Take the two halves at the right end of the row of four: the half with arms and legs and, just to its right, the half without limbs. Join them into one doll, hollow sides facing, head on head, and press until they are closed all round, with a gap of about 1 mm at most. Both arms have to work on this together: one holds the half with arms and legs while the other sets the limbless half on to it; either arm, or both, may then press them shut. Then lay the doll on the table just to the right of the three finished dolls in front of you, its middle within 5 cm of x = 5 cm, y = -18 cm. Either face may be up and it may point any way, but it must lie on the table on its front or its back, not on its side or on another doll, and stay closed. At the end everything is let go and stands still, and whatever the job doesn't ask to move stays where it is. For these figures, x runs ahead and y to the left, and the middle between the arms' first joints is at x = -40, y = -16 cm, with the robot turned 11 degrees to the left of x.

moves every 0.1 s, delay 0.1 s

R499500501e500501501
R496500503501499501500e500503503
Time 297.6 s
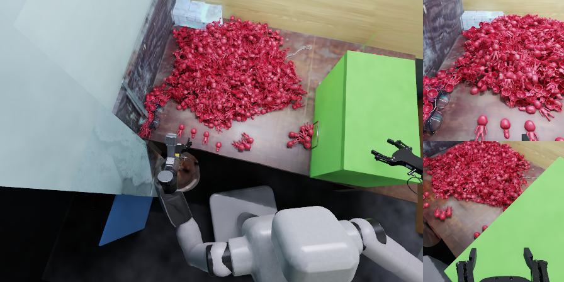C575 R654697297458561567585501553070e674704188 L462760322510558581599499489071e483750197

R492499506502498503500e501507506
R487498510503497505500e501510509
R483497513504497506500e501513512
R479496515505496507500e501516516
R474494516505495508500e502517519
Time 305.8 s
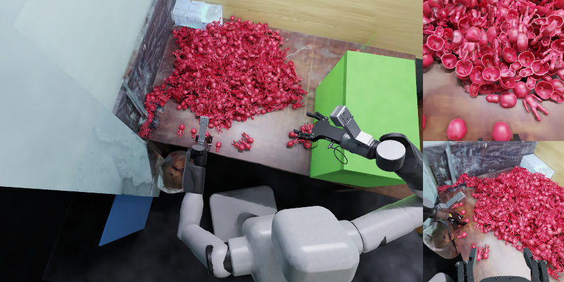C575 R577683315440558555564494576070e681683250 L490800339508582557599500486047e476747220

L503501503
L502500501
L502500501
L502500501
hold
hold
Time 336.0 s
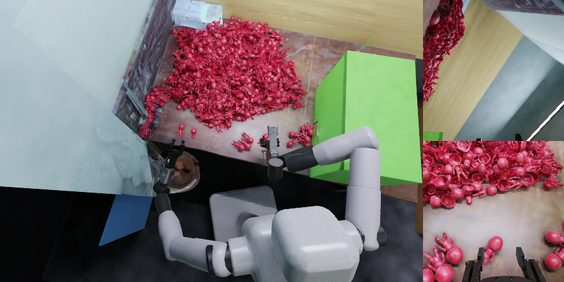C575 R574778328511570570599488496047e626681294 L459763321536461585440421490052e463741207

done
